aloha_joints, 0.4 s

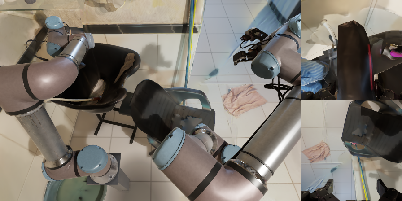R joints 45 -125 111 -93 -71 -41, 373 -368 1119, 45 2 -90, 1 100 2, 88. L joints 99 -68 90 -121 -81 137, 624 582 885, 13 17 -98, 81 -59 0, 77. Camera -189 37 1689, 54 2 -84, 1 -100 -2
[1.729, -1.194, 1.575, -2.114, -1.414, 2.382, 0.88, 0.784, -2.190, 1.930, -1.630, -1.240, -0.711, 1.00]

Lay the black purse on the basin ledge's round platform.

[1.735, -1.156, 1.602, -2.178, -1.414, 2.388, 0.42, 0.784, -2.190, 1.930, -1.630, -1.240, -0.711, 1.00]
